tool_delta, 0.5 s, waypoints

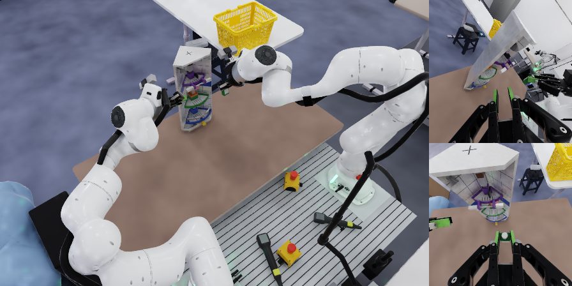R 42 855 996, -36 78 51, 81 -1 59, 30. L -139 872 929, 51 46 72, 69 -73 -2, 30. Camera 1171, 0 78 63, 100 0 0

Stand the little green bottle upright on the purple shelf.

R588423540499519501470 L500500500500500500499
